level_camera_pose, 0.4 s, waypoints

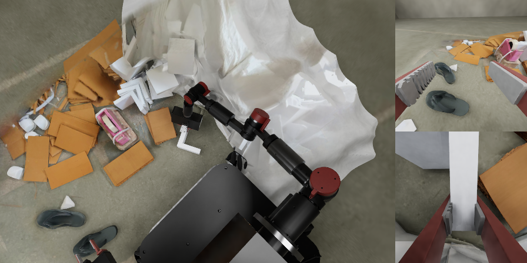R -58 1316 203, -10 95 -28, -95 0 33, 19. L -452 1112 -328, -65 40 64, 71 1 71, 70. Camera 1433, 0 99 14, 100 0 0
R486829301490595472405500533019 L387778168435540564571501571070

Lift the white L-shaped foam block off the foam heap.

R487829292481595477423500564012
